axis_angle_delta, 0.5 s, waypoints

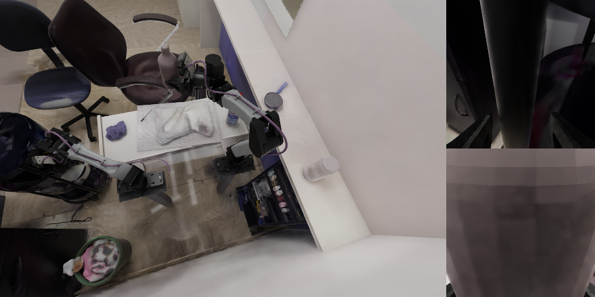R 309 -1 347, 40 91 -8, 92 -40 -1, 65. L 209 743 -111, -42 88 -23, 90 43 0, 42. Camera -249 3 899, 35 -21 -91, -26 -96 12

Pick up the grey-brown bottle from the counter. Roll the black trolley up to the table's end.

right position: 0.0 0.0 0.0; gripper: 5.6
left position: -0.2 -0.3 -0.6; rotation: -0.80 0.61 0.00 1.3; gripper: 4.2
